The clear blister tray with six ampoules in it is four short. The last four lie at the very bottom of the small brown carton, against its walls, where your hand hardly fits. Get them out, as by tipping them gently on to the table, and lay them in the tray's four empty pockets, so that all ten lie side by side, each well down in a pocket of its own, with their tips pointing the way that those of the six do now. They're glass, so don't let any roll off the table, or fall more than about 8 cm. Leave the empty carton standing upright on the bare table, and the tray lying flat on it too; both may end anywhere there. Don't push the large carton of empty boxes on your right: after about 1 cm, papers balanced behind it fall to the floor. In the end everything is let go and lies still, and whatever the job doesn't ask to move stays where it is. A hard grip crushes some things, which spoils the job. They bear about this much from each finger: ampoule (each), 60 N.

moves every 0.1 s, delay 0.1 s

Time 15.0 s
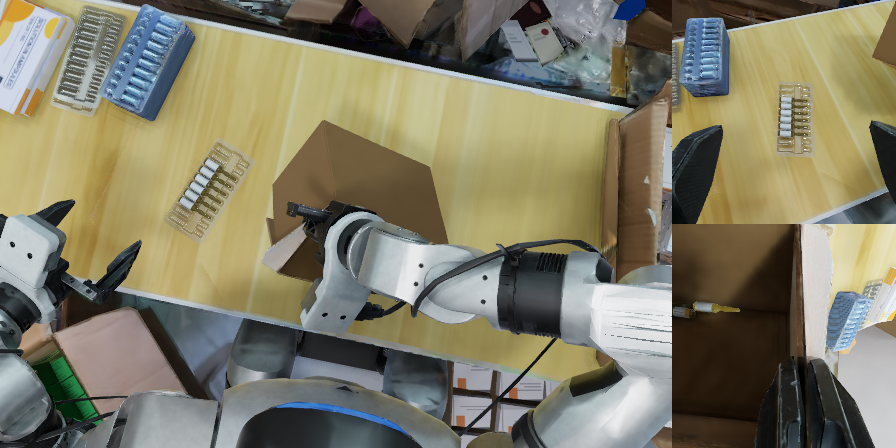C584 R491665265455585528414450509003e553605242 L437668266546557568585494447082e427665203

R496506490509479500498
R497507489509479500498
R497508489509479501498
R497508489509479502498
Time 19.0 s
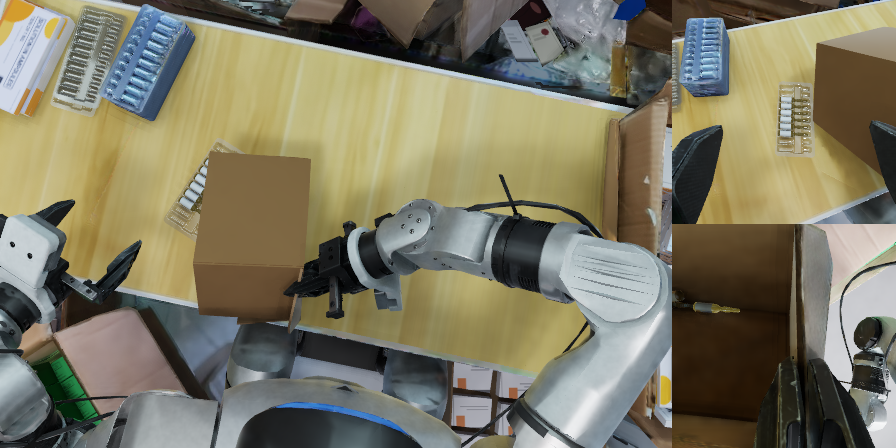C584 R486675247420552471502454411003e555621246 L437668266546557568585494447082e427665203

R510503499502499508498
R510502499502499508498
R511502500502499508498
R511502500502499509498
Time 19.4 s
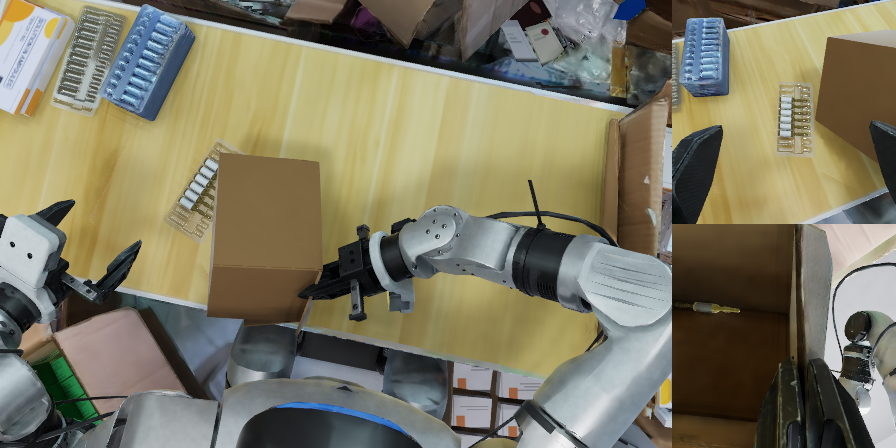C584 R489676246415544471507454411003e560625244 L437668266546557568585494447082e427665203

R511502501501498509498
R512501502500498508498
R511501502500498508498
R510501502500499508498
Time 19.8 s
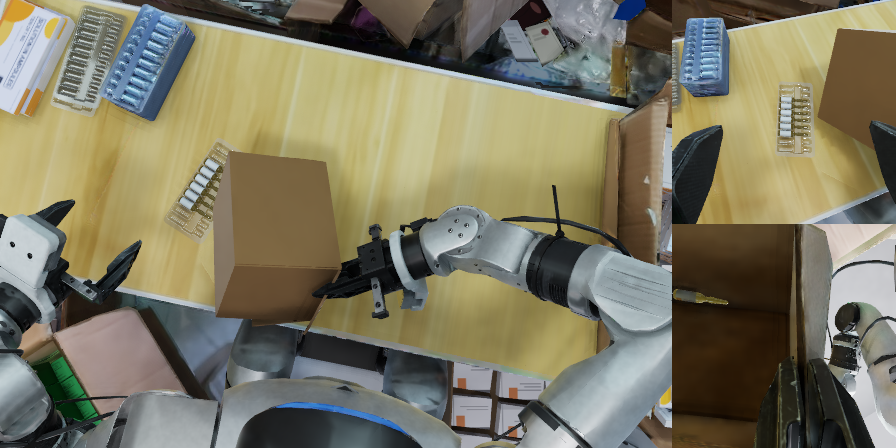C584 R493677246411534470512455412003e563630242 L437668266546557568585494447082e427665203

R509502502500499509498
R508502503500499509498
R507502503500498510498
R506502503501498510498
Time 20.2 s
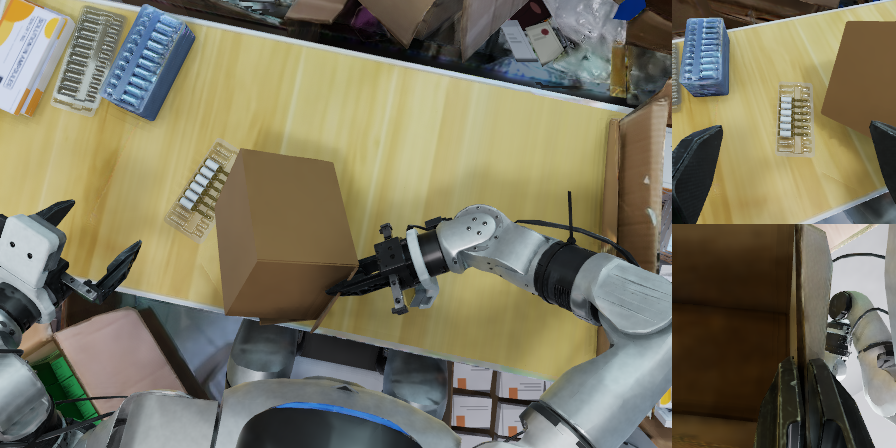C584 R496678247408524470517454413003e564635240 L437668266546557568585494447082e427665203

R504501504501498511498
R504502504501499511498e494514503
R502502505500498511498e492515504
R503504504499499510498
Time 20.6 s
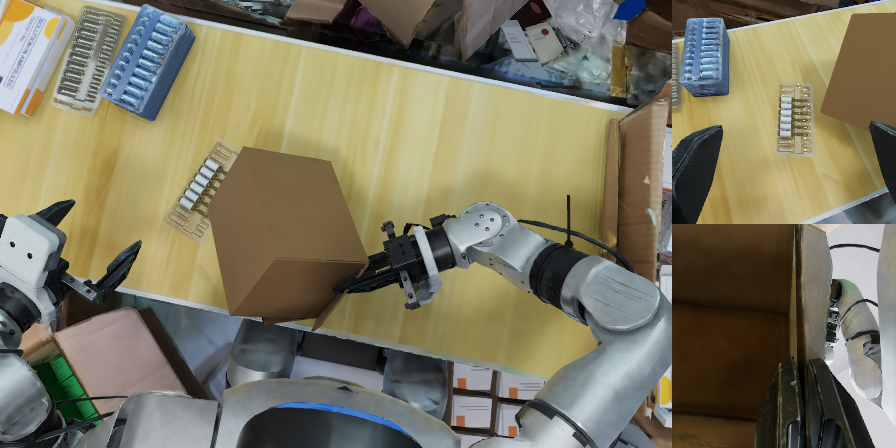C584 R498679248406511467525458413003e563641240 L437668266546557568585494447082e427665203

R501505503499500508498
R498503503501500508498
R494501502502500506498
R491500502501500504498
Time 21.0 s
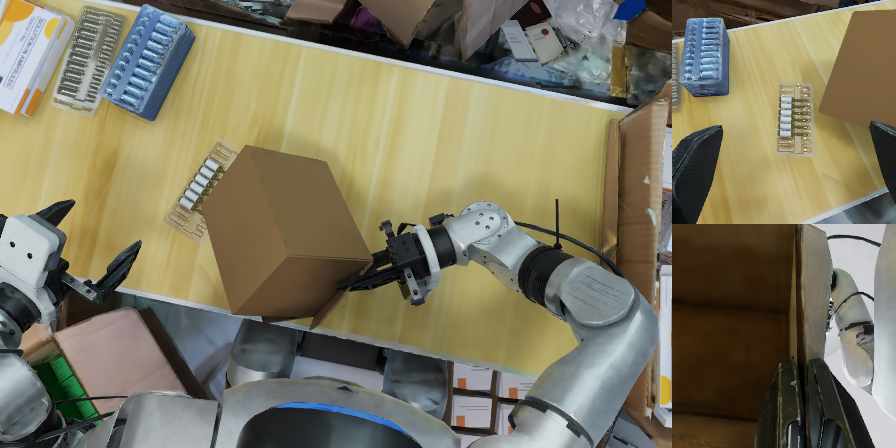C584 R498681248406503467529459413003e561646240 L437668266546557568585494447082e427665203

R490495502
R490493502
R488484501500500498498
R486476500499499496498
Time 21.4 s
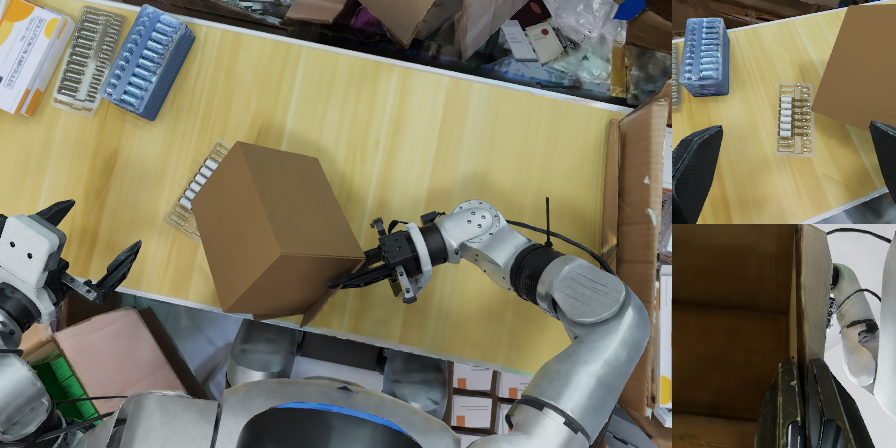C584 R495679249405502468529461413003e560645241 L437668266546557568585494447082e427665203

R490482498499499497498
R495494495
R499501497
hold
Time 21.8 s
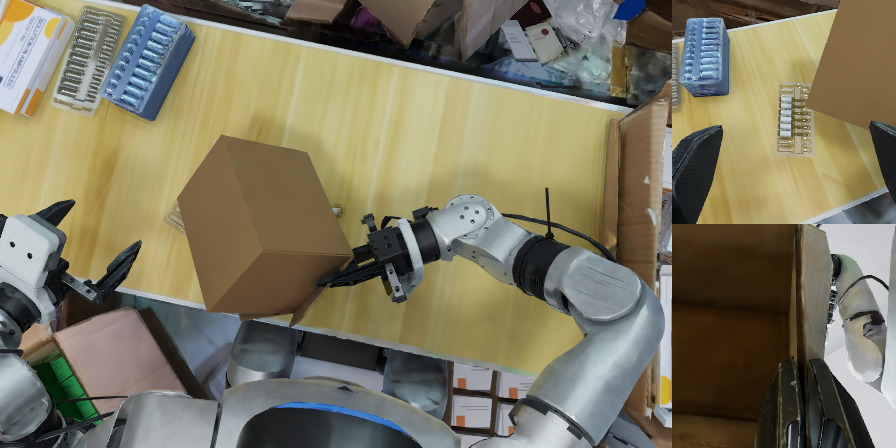C584 R493674249406504467528460413003e561641242 L437668266546557568585494447082e427665203

R499501498
R499500498
hold
hold
hold
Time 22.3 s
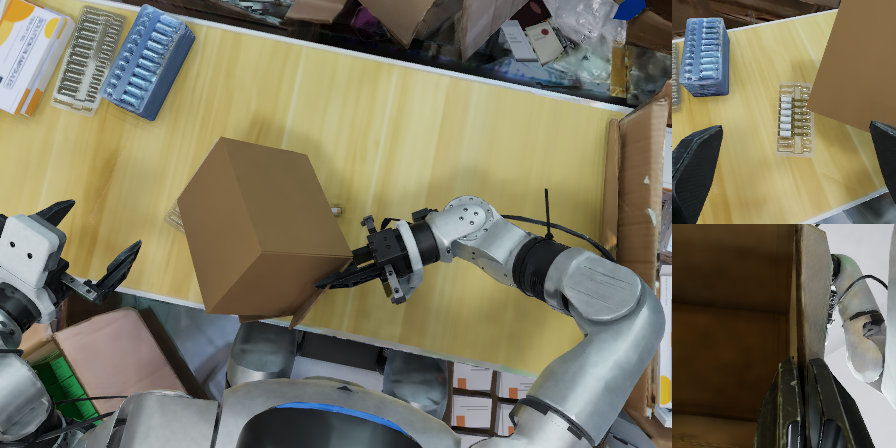C584 R492674249406504467528459413003e561641242 L437668266546557568585494447082e427665203

hold
R502498505498508501498
R503495510495516503498
R504492513493522504498
R503490514492522505498
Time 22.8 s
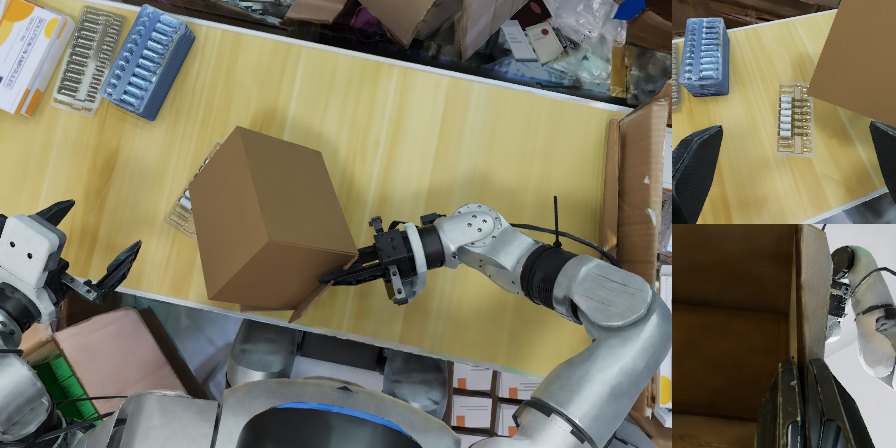C584 R494674251402502481516455412003e564641239 L437668266546557568585494447082e426664202

R504490514491522506498 Le497492492
R505491514490521506498 Le497491491
R506490515489521506498 L502498500
R506489515489521507498 L501498502
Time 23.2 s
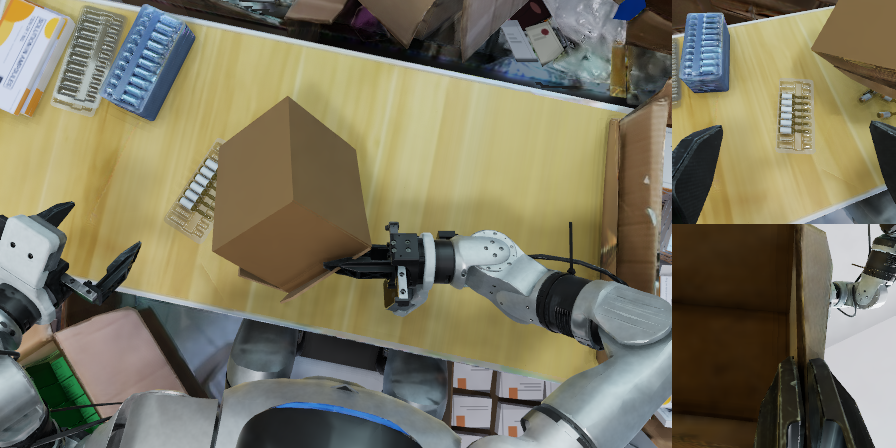C584 R496671256400497507495446416003e568641234 L437668265546557568585494447082e426663201

R507489515488520508498 L499500500
R507489515488520508498
R504492511492513506498 Le498493493
R505492510492512507498 Le498493494
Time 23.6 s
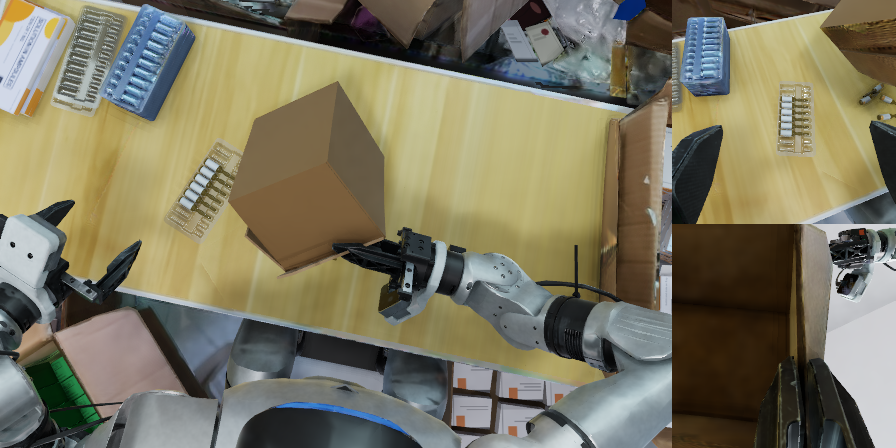C584 R499669260405493530482434427003e571641231 L437668265545557568585495448082e426662200

R507491511490513508498
R506492508492511507498
R506492509491511507498
R507492510489512509498
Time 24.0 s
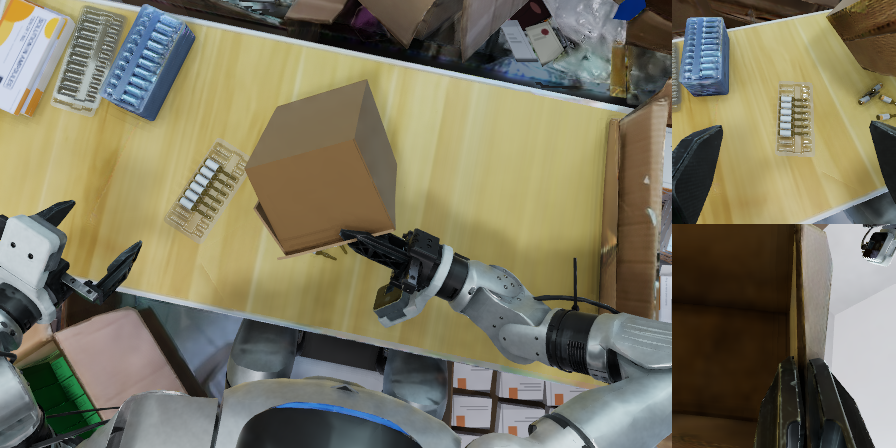C584 R501667264410490543478426437003e572642229 L437668265546557568585494447082e425661199

R506493508491510508498
R507492509491510509498
R509491510489511510498
R507493508491509508498
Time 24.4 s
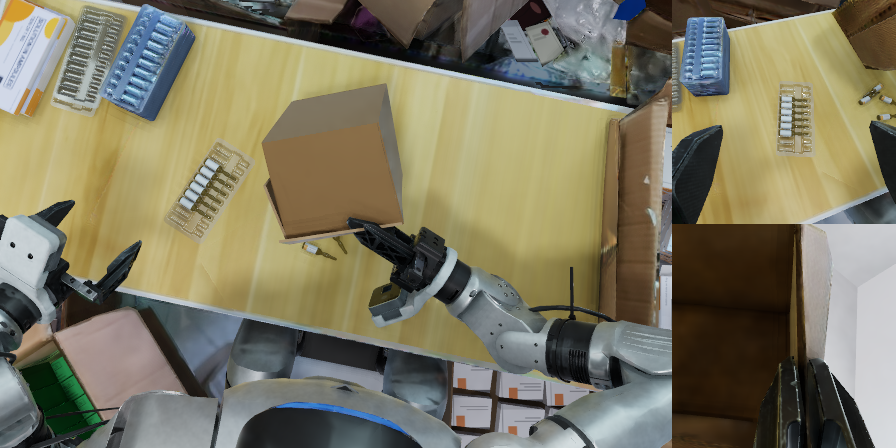C584 R504666267418489556478416450003e572643227 L437668265546557568585494447082e425661199

R508493508490509509498
R508492508489510511498 Le498495496
R507493506491508510498 Le498495496
R508493507491508511498
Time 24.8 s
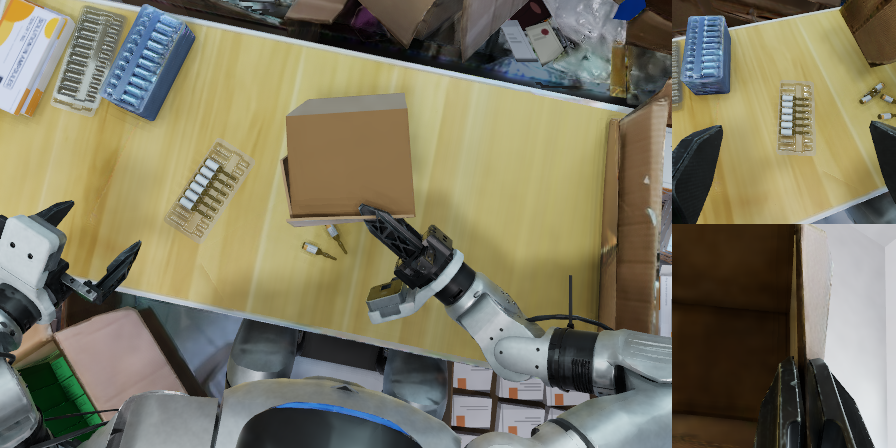C584 R507664270427488567482409464003e573643225 L437668265546558568585494447082e425661198

R510493509490510512498
R508493506492508510498
R508493506491508512498 L502503502496507503500
R510494507490508514498 L505506503492514505500
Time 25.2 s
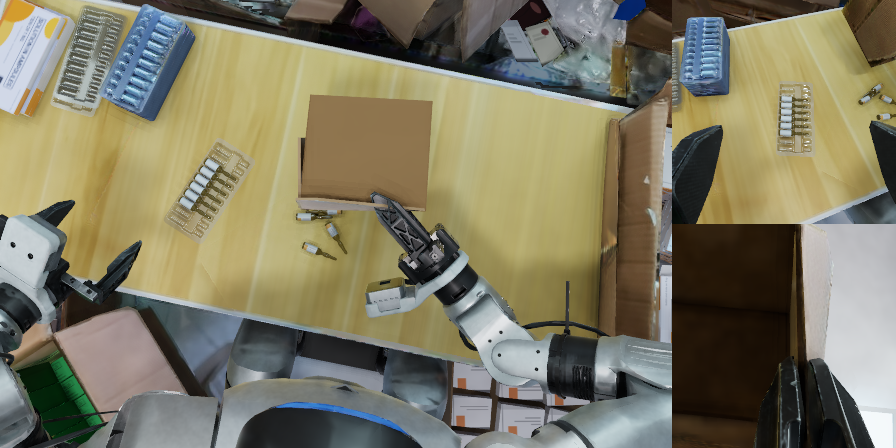C584 R510663273435489575489404476003e574644224 L437668266546558567584495446082e424658199

R513495509488510517498 L508509504489518508500
R513495509487510518498 L507511504488518508500
R512496508487510519498 L507511503489518509491
R513497508488510520498 L506511503489518510491
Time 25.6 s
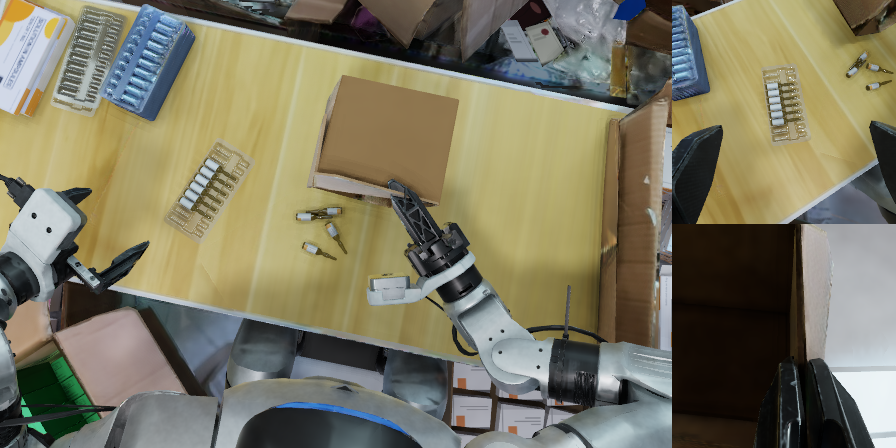C584 R515663276448491585506400493003e574645222 L441670267553571546569495428079e418651205

R513498508489509520498 L506511502490518510487
R513498508489509520498 L506510503490518511492
R512497507490508521498 L506510503492518511488e494471521
R513498506490509521498 L506509504493518512491e497470522
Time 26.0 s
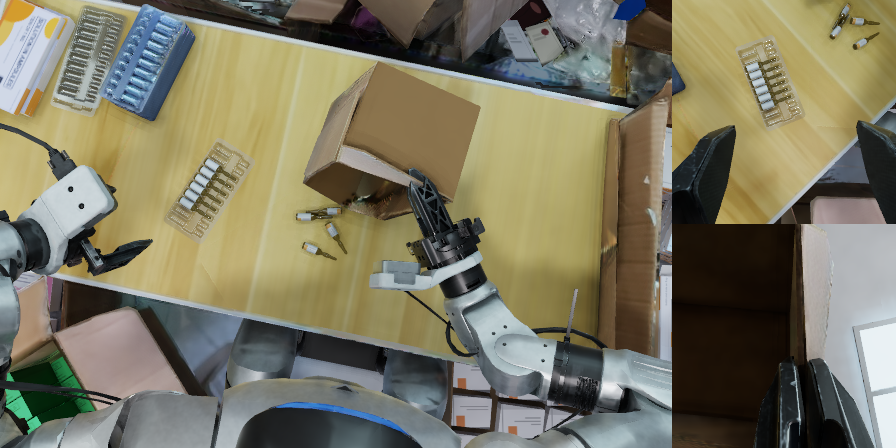C584 R520664279461494592527404505003e574647219 L443674268549584524552494415063e415642214

R514498506490509521498 L507508504494518512487
R515498506490509521498 L508507505495518511491
R508496504495506515498 L505504503497511507495
R509496503495506515498 L504504503498511507491
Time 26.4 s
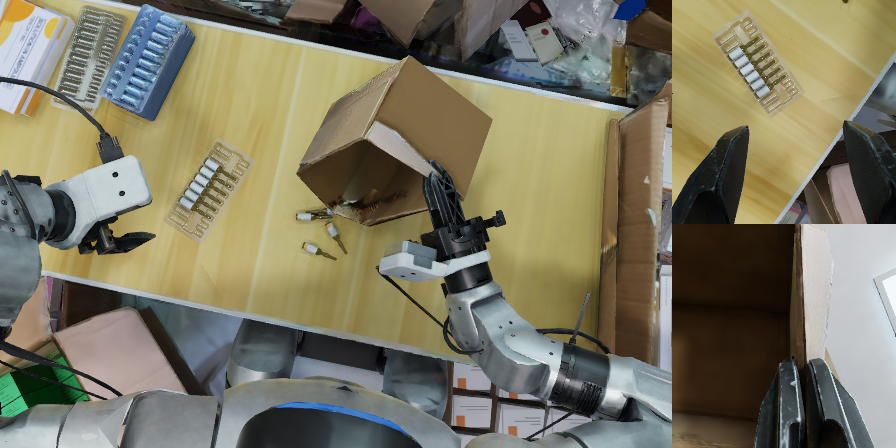C584 R525665281473499596548413513003e575648217 L445677268539592507533493406051e415632222

R511498503494507517498 L505505504499513509492
R509498502495505514498 L505503505499511507495
R510497503496506514498 L505504504499511507491
R513499503495508515498 L506505504500513508491
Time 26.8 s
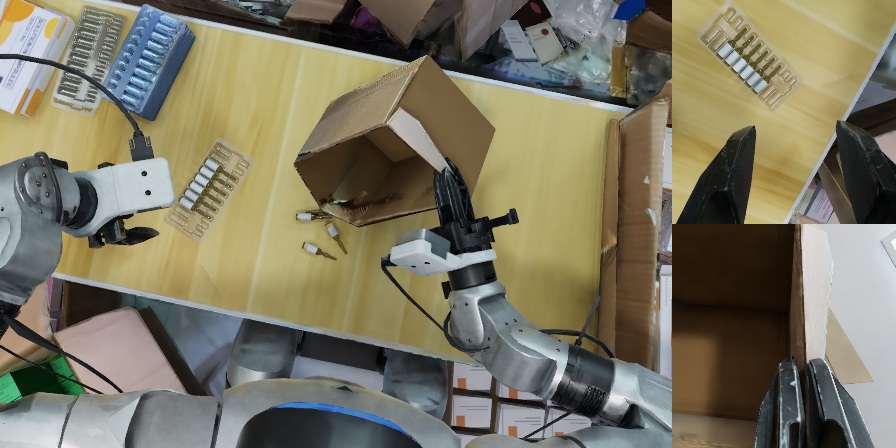C584 R528666282479502598561422515003e575649215 L446679269531595499520493402039e417627227

R511500502495507513498 L505503504500512507495
R511500502495507514498 L506503505501512506491
R513501502495508515498 L506504505501513506491
R512502502495507513498 L506504505501512506495
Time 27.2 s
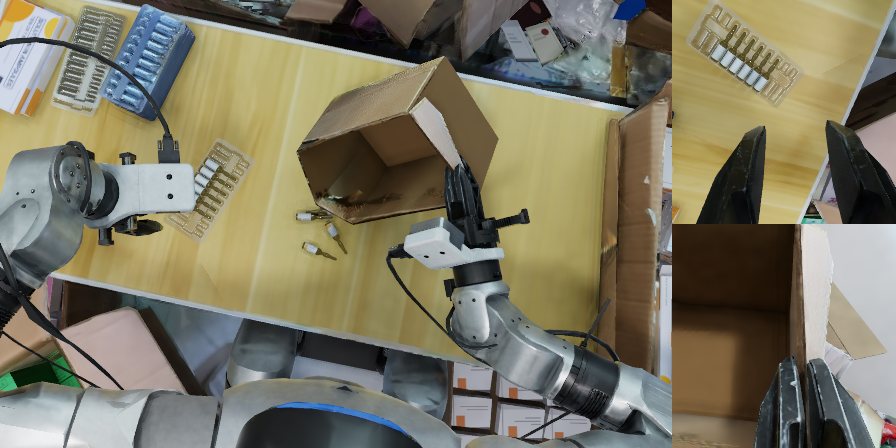C584 R532668282488508599574435515003e575649213 L448681270519598494503494400027e420622232

R513502502496508513498 L505504505502511505493
R514503502495508514498 L506504506503512506493
R514504501495508514498e502497497 L506503506503512505500
R513504501496508513498 L507503505503513505500
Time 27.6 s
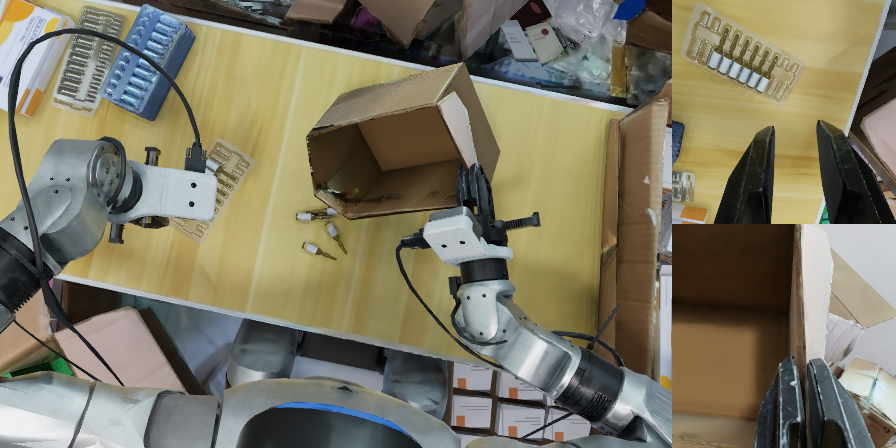C584 R537670283495514599584447512003e575650212 L450683270510599492488493401021e424617237

R514506500495509513498 L506503505503513504500
R513509499494508513498 L506504506503514505500
R514507500495509513498 L506504507504514504500
R515506500496509513498 L507503507504515503500e503504507
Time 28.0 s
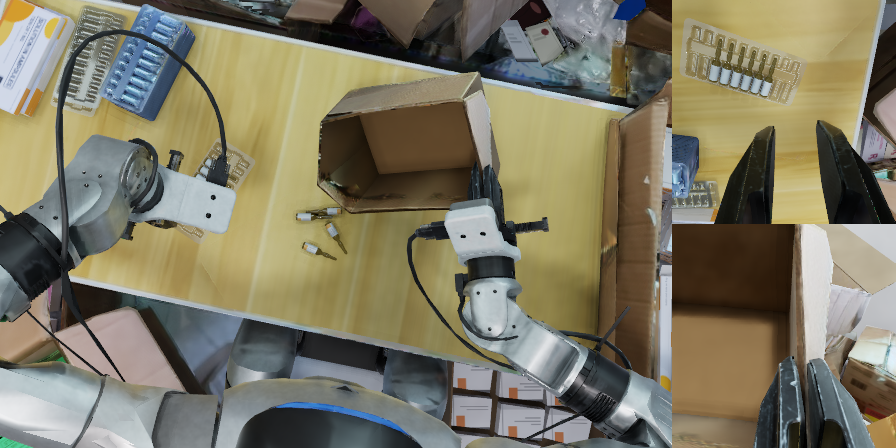C584 R541673283502522598591460507003e576649210 L452685270503600491471492404021e427616240

R515507499495510513498 L507502508505515502500e501506505
R510504500497507509498 L506499508505510501500
R511503499497507508498 L507497511506510500500
R512505498496508509498 L507501507504511500500
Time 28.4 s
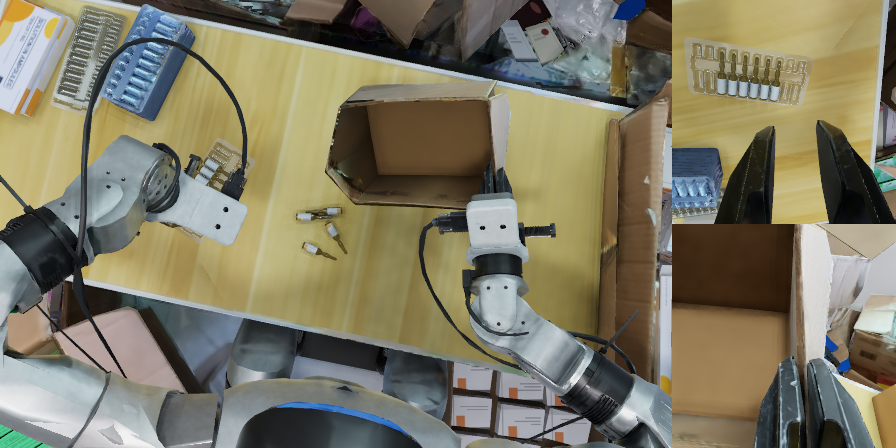C584 R545676282508528596596471501003e576649209 L453686271499600494458494409021e429617242

R515507498495509511498 L508502507503514500500
R512505499497507508498 L506500507503510500500
R513505498497507508498 L505500508504510499500
R513506497496508508498 L506500508504511499500
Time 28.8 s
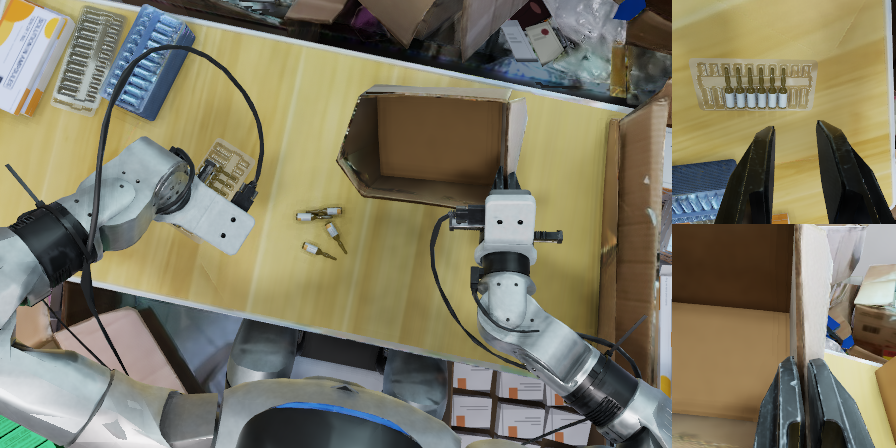C584 R549679281513535593598480494003e576649208 L455688271498600495445494417021e430618244

R515507497494509509498 L507502507503513499500
R513505497495508508498 L507500509504511499500
R514506497495508507498 L508497511505511498500
R514507496495508507498 L508497510504511498500
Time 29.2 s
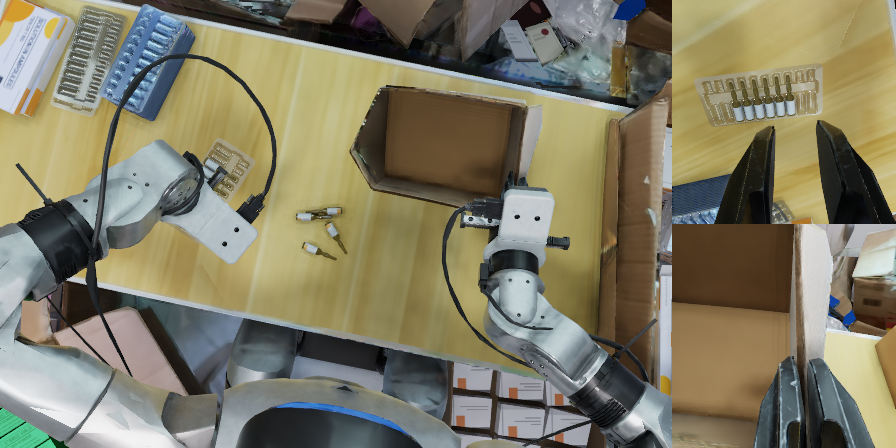C584 R553682280517544588598488487003e576648207 L457690271497600495434495425021e429621245

R516507495495509507498 L507499508503512499500
R515507495495509507498 L508498510504512498500
R514507495494508507498 L509496512506512498500
R515507495494508506498 L509496512506512498500
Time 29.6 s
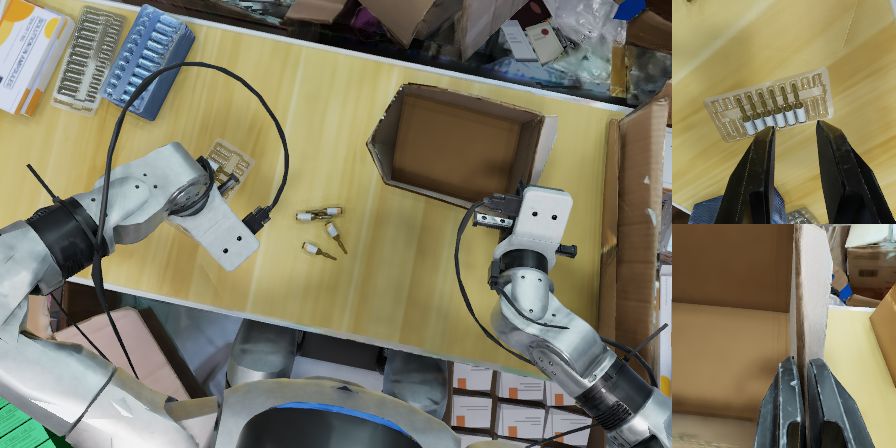C584 R557685278521552583598495479003e577647206 L459693271497600494423494436021e429624246

R516507494494508506498 L507496510506511497500
R511504496496506504498 L506493511506507497500
R507500499499503502498 L503493510504503498500
R503498501 L501495506
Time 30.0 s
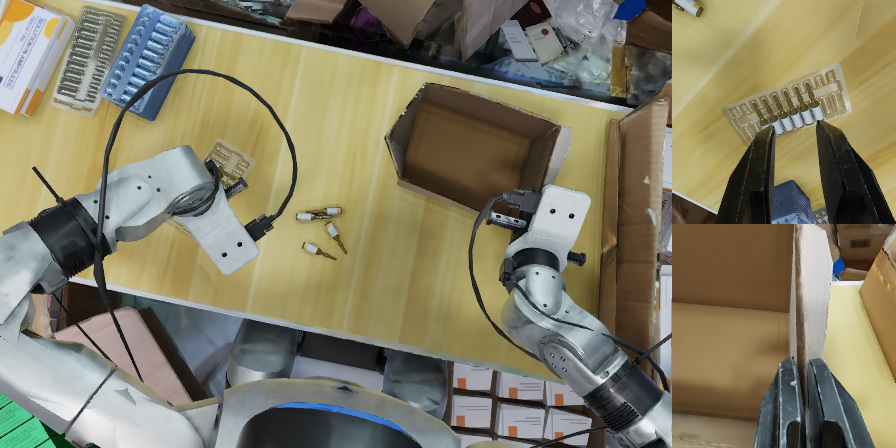C584 R560688276523558578596498473003e577646205 L461693272499600497417498444021e428627246

R503497501 L500496506
R503497501 L501496505
R503497501 L500496505
R502498501 L500497504
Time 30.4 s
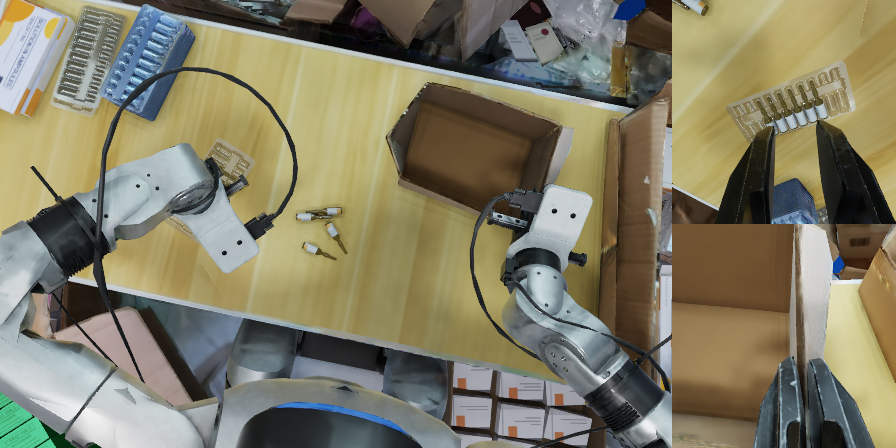C584 R561687276524558578596498473003e577645205 L461692273500600498417499444021e428627246

L499498502
hold
hold
hold
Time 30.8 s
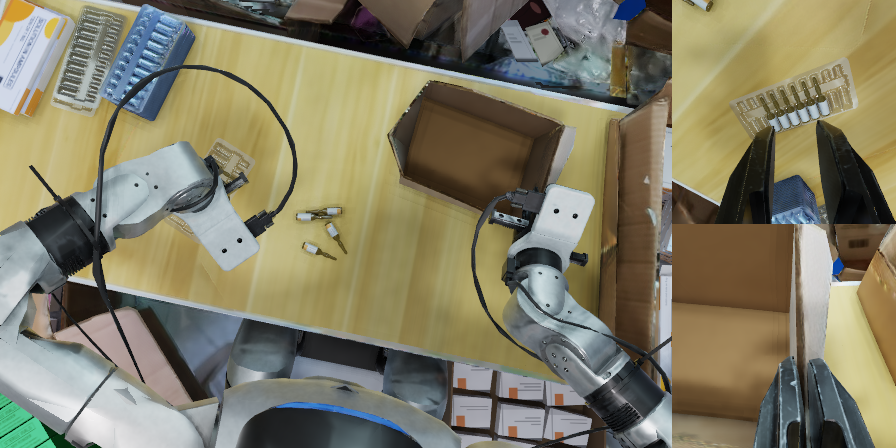C584 R561687276524558578596498472003e577645205 L461691273500600499417499444021e428627246

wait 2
R506506496496503502498
R512511492492506504498
R517516489488508506498
R517518488487508506498
R511516492491506505498
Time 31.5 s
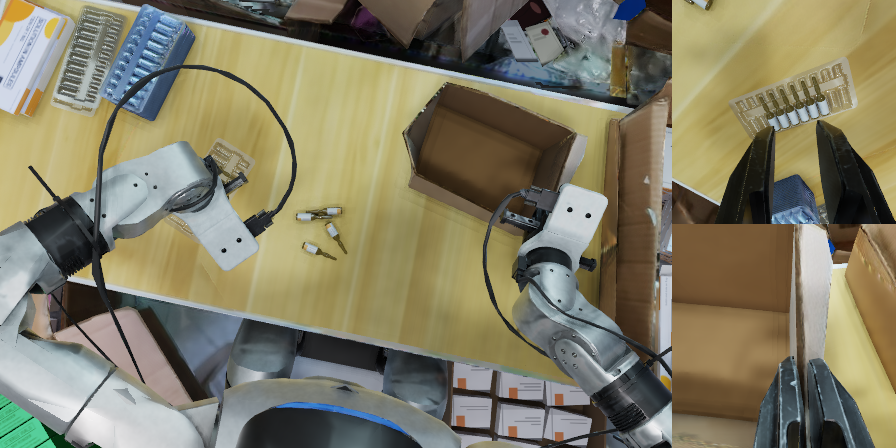C584 R566691273527566570594499465003e578644205 L461691273500600499417499444021e428627245

R504513496496503503498
R499510499
R498509500
R499507499
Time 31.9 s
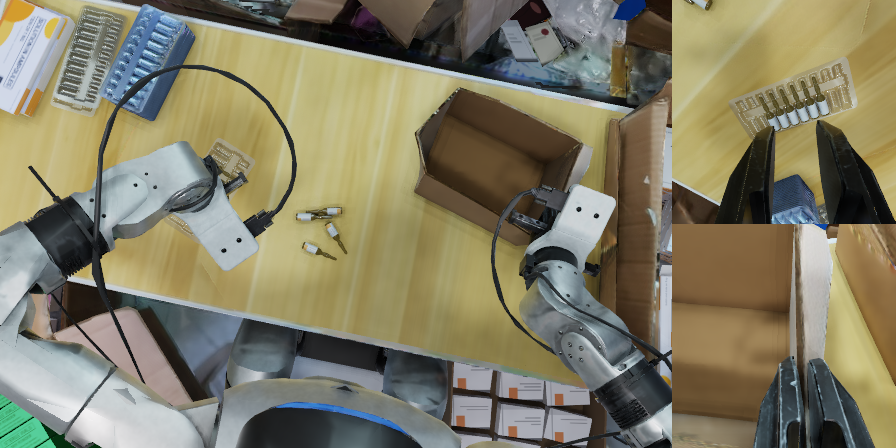C584 R568694273527569567593500462003e578644205 L461691273500600499417499444021e428627245

R499505499
R498503499499499500514
R498503499499499500506
R497503499
